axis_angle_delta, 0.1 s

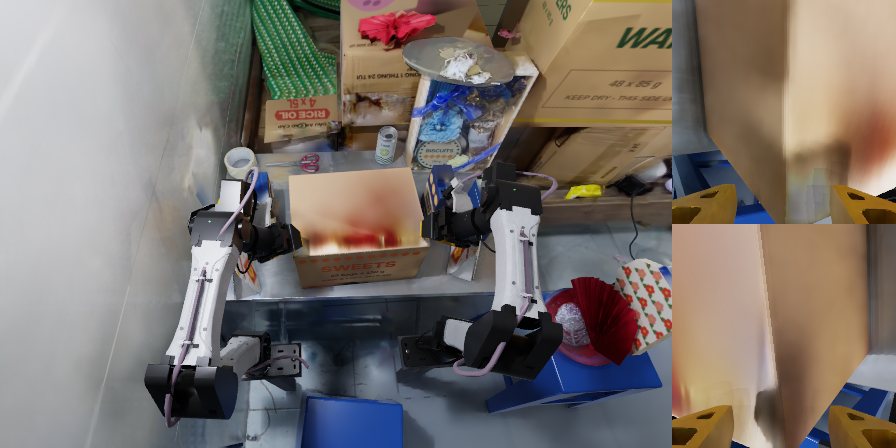R 219 -199 210, 23 49 -84, -5 -85 -52, 41. L 211 131 211, 24 -49 -84, 4 -85 52, 40. Camera -141 39 927, 49 -2 -87, -6 -100 -1

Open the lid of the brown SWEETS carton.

right position: 0.0 0.5 0.4; rotation: 0.52 -0.80 0.29 1.7; gripper: 4.0
left position: -0.1 -0.5 0.4; rotation: -0.83 -0.52 -0.19 1.4; gripper: 4.0
